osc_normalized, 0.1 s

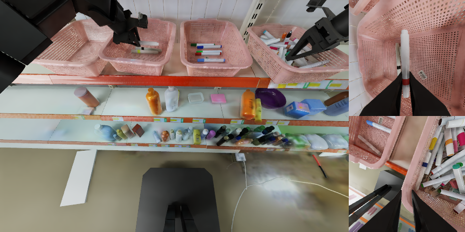R 560 -349 127, 22 27 -94, 41 -90 -16, 21. L 714 183 89, 46 -33 -82, -85 9 -51, 14. Base. Camera 218 26 338, 50 0 -87, 1 -100 0

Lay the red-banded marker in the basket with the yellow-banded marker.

[0.024, -0.062, -0.002, 0.025, 0.029, -0.063, 0.56, 0.032, 0.013, -0.040, 0.000, 0.070, 0.032, 1.00, 0.000, 0.000, 0.000]
